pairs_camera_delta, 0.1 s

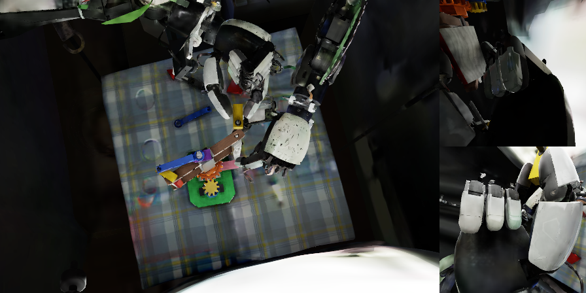R 29 -57 793, 1 96 29, -100 1 2, 14, tips 39 94 70, 40 53 75, 22 77 8, 37 76 -6, 51 75 -20. L 41 1 986, -98 11 17, 7 97 -22, 44, tips 44 -104 69, 42 -33 71, 27 -70 9, 41 -69 -5, 55 -66 -17. Camera 1104, 0 -20 -98

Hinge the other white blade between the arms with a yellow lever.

R: position x=+0 y=+7 z=+4 rotation rx=+0.0 ry=+0.0 rz=+0.1 grip=-14 thumb thumb_x=+0 thumb_y=+0 thumb_z=+0 index index_x=+0 index_y=-1 index_z=+0 | L: grip=-15 thumb thumb_x=+0 thumb_y=+0 thumb_z=+0 index index_x=+0 index_y=+0 index_z=+0
